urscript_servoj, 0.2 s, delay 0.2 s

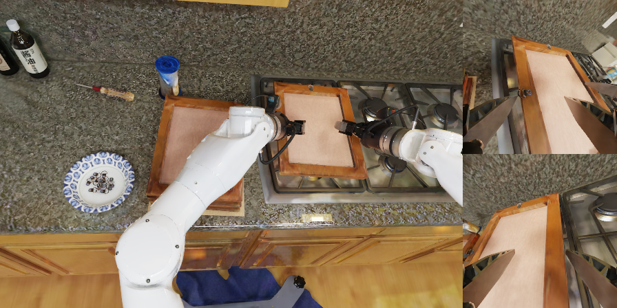R joints 28 -35 -39 -79 139 28 -13, 665 -293 131, 71 24 -66, -2 -94 -35, 85. L joints -3 -73 0 -58 -129 40 19, 678 -103 129, 50 -58 -64, -40 -82 42, 85. Camera 151 199 878, 50 -14 -86, -10 -99 11
servoj([0.4859, -0.6026, -0.6730, -1.3708, 2.4223, 0.4855, -0.2340]) # right
rq_move(0) # right
servoj([-0.0500, -1.2690, 0.0044, -1.0119, -2.2514, 0.6955, 0.3268]) # left
rq_move(0) # left

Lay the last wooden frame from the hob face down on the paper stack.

servoj([0.5442, -0.6952, -0.6048, -1.5448, 2.5966, 0.3625, -0.4630]) # right
rq_move(2) # right
servoj([-0.1009, -1.0381, -0.0218, -1.1689, -2.2392, 0.7883, 0.2603]) # left
rq_move(1) # left
